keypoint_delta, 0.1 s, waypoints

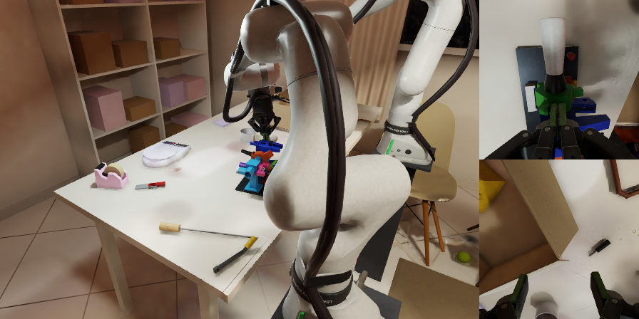R 324 429 1488, 0 100 0, 50 0 -87, 72. L 103 498 1088, 15 99 -7, 92 -17 -35, 0. Camera 642, 0 48 88, 100 1 0

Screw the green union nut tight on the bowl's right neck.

R500500500502501495497501503 L481510511516496498517498498
